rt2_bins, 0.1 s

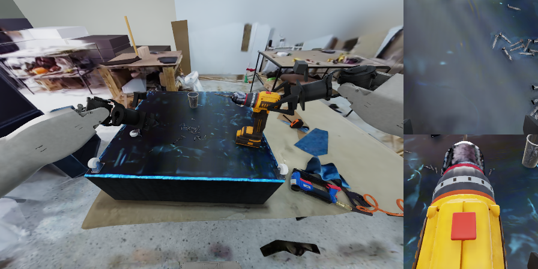R 572 -192 215, 30 85 -44, 94 -34 -1, 89. L 605 283 104, 63 -38 -68, -46 -89 7, 81. Base. Head 0 43. Camera 157 62 450, 72 0 -69, -1 -100 -1

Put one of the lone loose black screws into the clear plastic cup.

0 126 117 132 127 127 126 1 122 135 126 126 128 128 50 128 128 128 128 128
